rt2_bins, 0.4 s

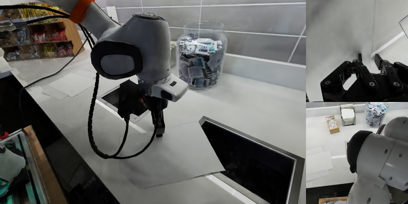R 451 -310 14, -2 2 -100, 60 80 0, 37. Camera 224 -575 404, 51 61 -61, 71 -70 -11

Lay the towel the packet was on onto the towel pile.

0 128 127 127 128 129 129 255
